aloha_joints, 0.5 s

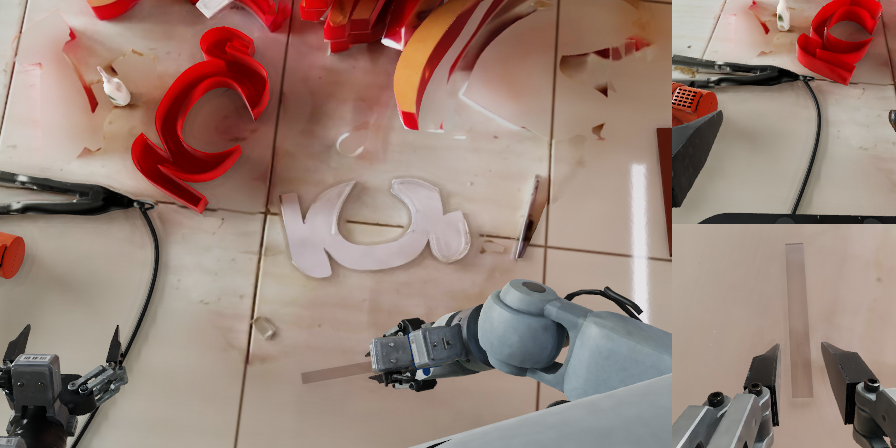R joints -75 60 -15 96 -22 -22 -38, 172 2 35, 5 52 -85, 100 -10 0, 28. L joints 117 -62 -50 -115 -23 9 19, 300 335 230, 78 -22 -58, -27 -96 -1, 101. Camera 126 68 1202, 21 -6 -98, -26 -96 0
[2.049, -1.087, -0.869, -2.000, -0.398, 0.154, 0.328, 1.00, -1.301, 1.041, -0.263, 1.673, -0.381, -0.389, -0.660, 0.28]

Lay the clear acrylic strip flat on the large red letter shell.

[2.049, -1.087, -0.869, -2.000, -0.398, 0.154, 0.328, 1.00, -1.288, 1.070, -0.273, 1.602, -0.387, -0.350, -0.639, 0.27]
